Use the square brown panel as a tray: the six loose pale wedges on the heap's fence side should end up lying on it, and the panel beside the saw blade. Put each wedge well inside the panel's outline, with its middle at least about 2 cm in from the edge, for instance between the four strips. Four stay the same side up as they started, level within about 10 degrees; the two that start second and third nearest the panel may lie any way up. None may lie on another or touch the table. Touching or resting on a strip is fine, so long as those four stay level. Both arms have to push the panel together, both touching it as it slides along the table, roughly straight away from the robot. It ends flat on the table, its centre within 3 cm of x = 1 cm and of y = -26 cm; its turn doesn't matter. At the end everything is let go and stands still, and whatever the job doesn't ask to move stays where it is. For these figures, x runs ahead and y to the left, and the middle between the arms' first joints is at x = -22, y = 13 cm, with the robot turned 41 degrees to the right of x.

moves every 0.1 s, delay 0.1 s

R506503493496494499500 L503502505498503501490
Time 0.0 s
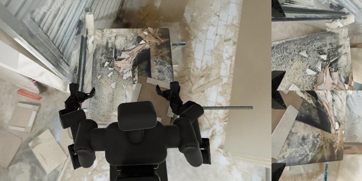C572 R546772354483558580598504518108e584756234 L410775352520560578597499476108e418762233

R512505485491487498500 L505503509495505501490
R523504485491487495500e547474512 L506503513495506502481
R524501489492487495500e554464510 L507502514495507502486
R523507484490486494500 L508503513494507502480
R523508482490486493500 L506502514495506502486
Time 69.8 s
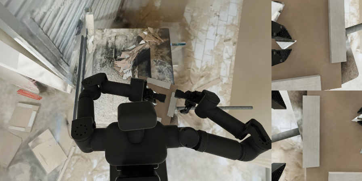C572 R576788318484599505529500596108e625697248 L527792319533594489468499405026e433726325

L501501500500500500506e499496502
hold
L500500503
hold
hold
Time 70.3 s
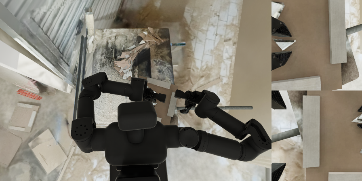C572 R576788318484599505529500596108e625697248 L527792319533594489469500405035e433725326

hold
hold
hold
L500488500
L500476500
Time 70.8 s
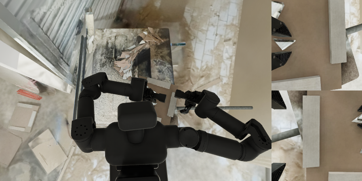C572 R576788318484599505529500596108e625697248 L527792319532594488469499405035e433724326

L499471496501500499496
L497474490
L493485480500500499489e496484506
L489492478501500499490
L486498476501500500485
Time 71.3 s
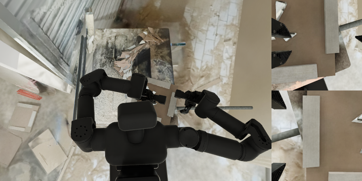C572 R576788318484599505529500596108e625697248 L524782312533594489469500405028e434719328

L486500473500500500489e494498500
L486501473499499500487
L485502473500499500491
L486502471500500500486e491488503
L485502471500500500491e490478506
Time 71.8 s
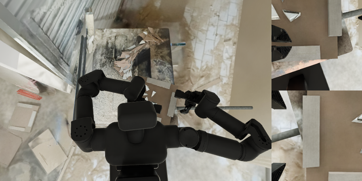C572 R576788318484599505529500596108e625697248 L518782298534594489470500405007e431719328

L484502477
L486502479
L489502482e497485504
L493501490e498482504
L493501493
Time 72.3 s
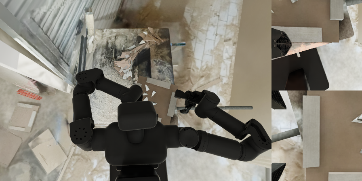C572 R576788318484599505529500596108e625697248 L512782287534594489471500404000e428712329

L495501492
L494501490
L496500492
L496500493e500493501
L496500494e500493501
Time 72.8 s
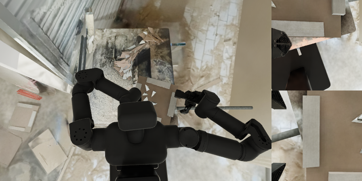C572 R576788318484599505529500596108e625697248 L510783284533594490471500404000e428710330

L496500494
L496500494
L497500495
L499500497
hold
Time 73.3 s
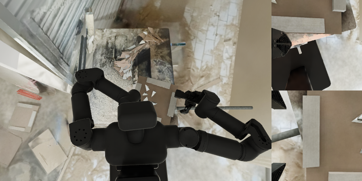C572 R576788318484599505529500596108e625697248 L509783281533594490470500404000e427708330

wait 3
R496507501 L500505500
R492514502 L500510501
R491516503 L500513500499499501500
R491515505 L500513501
R494517504 L501516502
